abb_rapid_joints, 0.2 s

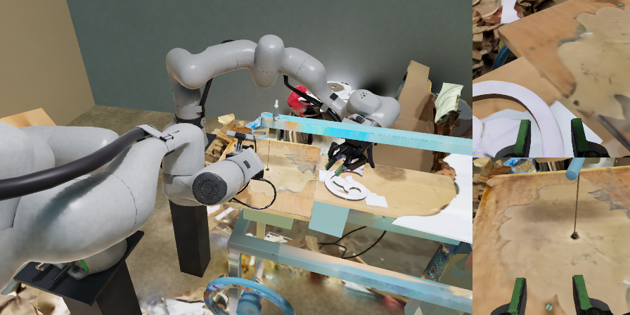R joints 106 -66 -104 -164 -14 177 -82, 333 5 104, -2 89 -45, 100 2 -1, 38. L joints -138 -84 113 -68 15 87 115, 598 178 34, -51 -73 -46, -82 58 -1, 33. Camera 533 -734 652, -25 79 -56, 95 30 0
T_ROB_R: MoveAbsJ [105.9,-66.5,-104.5,-164.0,-14.1,177.4,-81.6], vmax, fine, tool0;
T_ROB_R: g_MoveTo 38.0;
T_ROB_L: MoveAbsJ [-137.6,-84.2,113.2,-67.5,15.0,87.3,115.1], vmax, fine, tool0;
T_ROB_L: g_MoveTo 32.6;

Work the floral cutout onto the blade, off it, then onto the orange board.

T_ROB_R: g_MoveTo 38.3;
T_ROB_L: MoveAbsJ [-136.7,-84.3,113.7,-69.4,15.6,89.6,115.1], vmax, fine, tool0;
